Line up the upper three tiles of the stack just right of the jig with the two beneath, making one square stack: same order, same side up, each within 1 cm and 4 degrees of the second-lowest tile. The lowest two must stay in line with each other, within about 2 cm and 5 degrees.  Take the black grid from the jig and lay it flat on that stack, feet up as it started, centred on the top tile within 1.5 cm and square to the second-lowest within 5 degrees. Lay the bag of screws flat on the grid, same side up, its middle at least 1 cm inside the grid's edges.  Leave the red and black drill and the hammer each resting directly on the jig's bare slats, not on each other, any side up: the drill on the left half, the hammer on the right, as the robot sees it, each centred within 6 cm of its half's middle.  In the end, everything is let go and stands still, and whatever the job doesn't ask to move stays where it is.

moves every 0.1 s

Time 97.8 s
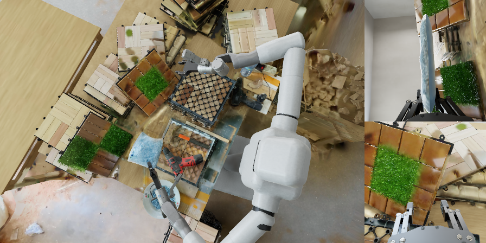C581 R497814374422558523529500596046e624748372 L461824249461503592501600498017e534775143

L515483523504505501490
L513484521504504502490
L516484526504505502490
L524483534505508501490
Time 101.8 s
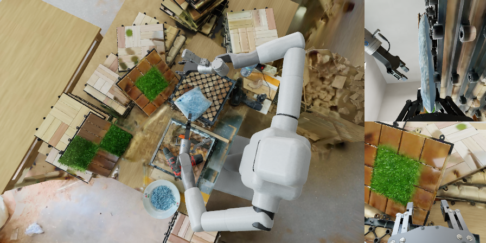C581 R497814374422558523529500596046e624748372 L515834314514498599501600502016e526797181

L497501500
L497500500
L497501500500500501490
L497502499
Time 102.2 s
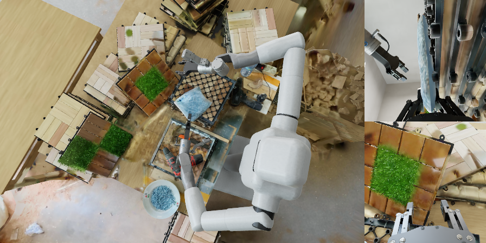C581 R497814374422558523529500596046e624748372 L514835314515498599501600502015e526797181

L497501499
L497501499
L497501499
L497501499
L497501499
L497501499
L497501499
L497501499
L497501499499499500538
L497501499499499500538
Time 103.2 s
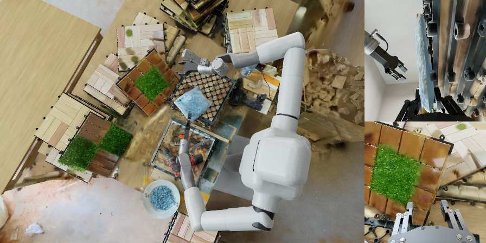C581 R497814374422558523529500596046e624748372 L514836314514499599500600501031e525797181

L499499500500500500531
L501496501501500500512
L501497501
L501497501
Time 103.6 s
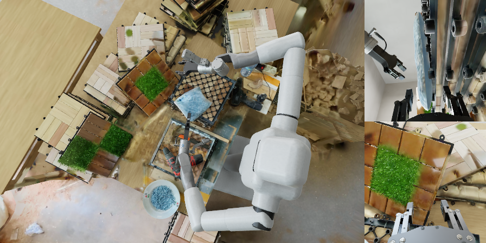C581 R497814374422558523529500596046e624748372 L513836314514499599500600501052e525797181

L501497501
L501497500
L501497497
L500498494
L498498485
L498499478
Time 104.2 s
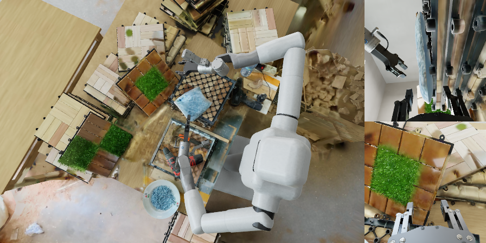C581 R497814374422558523529500596046e624748372 L513835310514499599499600501052e526796177

L497500472
L497500469
L497498470
L498496475
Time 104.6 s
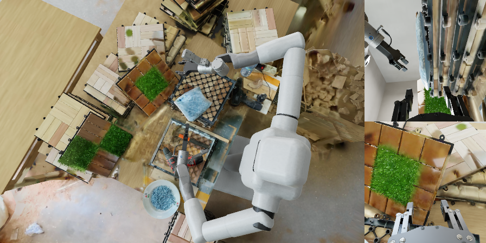C581 R497814374422558523529500596046e624748372 L511835298514499599500600501052e526793169

L499495480
L499493485
L499493488
L500493491
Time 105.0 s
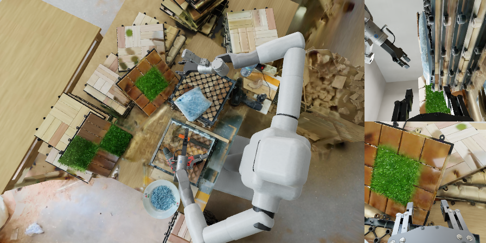C581 R497814374422558523529500596046e624748372 L510834292514499599500600501052e527791164

L500494492
L500494494
L500495495
L500494495
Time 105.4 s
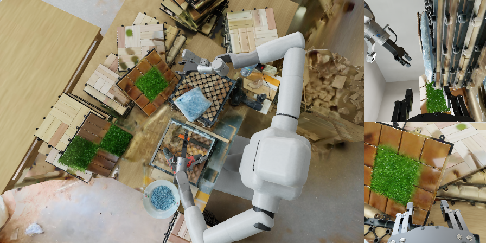C581 R497814374422558523529500596046e624748372 L510832289514499599500600501052e528789161

L500493493
L500494496
L500496499
L501497500
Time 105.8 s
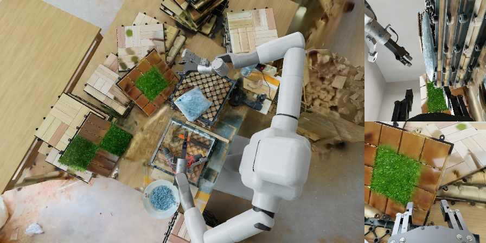C581 R497814374422558523529500596046e624748372 L510831288514499599500600501052e528788160

L501497500
L501497500
L500497500
L500497500
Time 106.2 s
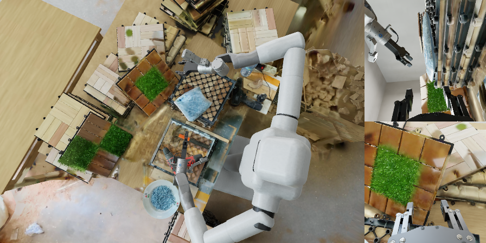C581 R497814374422558523529500596046e624748372 L510831288514499599500600501052e528788160

L500498500
L500498500
L501498500
L501498500
